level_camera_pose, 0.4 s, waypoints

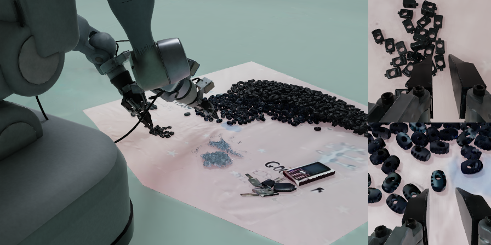R 97 677 1309, 54 71 46, 65 -1 -76, 24. L -119 680 1257, 52 79 -34, -55 0 -84, 14. Camera 711, 0 47 88, 100 1 0
R524669577554571546565499424024 L470670564552579466445500416014

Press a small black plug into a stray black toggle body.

R527671580553571545565500424024 L473674562552579466445500416013
